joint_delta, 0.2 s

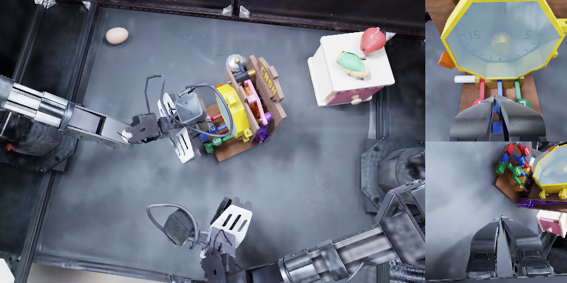R joints 32 31 -12 -38 93 56, -110 -41 112, 69 5 -73, 70 -32 64, 0. L joints -5 5 38 -95 -30 70, 59 25 97, 40 -66 -63, -86 -52 0, 0. Camera -128 -18 718, 23 4 -97, 13 -99 -1

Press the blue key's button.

L491515494504494487500
